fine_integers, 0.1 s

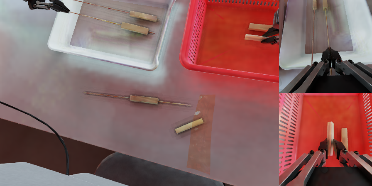R 514 -247 38, -2 53 -85, 100 5 0, 17. L 502 365 69, -2 -56 -83, -100 3 0, 2. Camera 184 -164 845, 13 27 -95, 24 -94 -24
51417,-24747,3794,-18542,-19478,-5356,1746,50152,36518,6876,18496,-19055,5718,162

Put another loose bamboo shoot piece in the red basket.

51666,-24929,1997,-18628,-19439,-5358,428,50150,36764,6745,18542,-19049,5705,0
